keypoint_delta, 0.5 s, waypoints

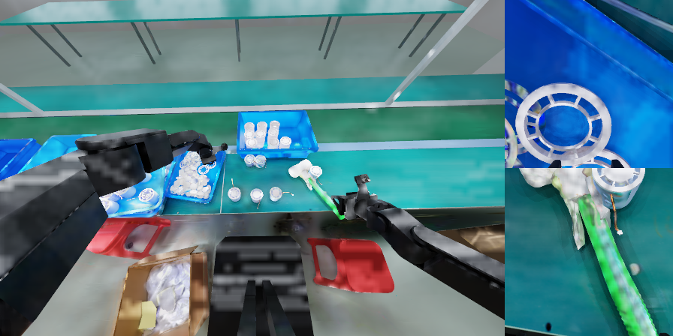R 320 509 169, -12 77 63, 98 1 19, 57. L -233 630 407, -7 99 11, 41 13 -90, 22. Base. Camera 692, -1 87 50, 100 1 0

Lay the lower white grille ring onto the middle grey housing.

R500500500496500499505500501 L498543497499499503502500495 B500500500
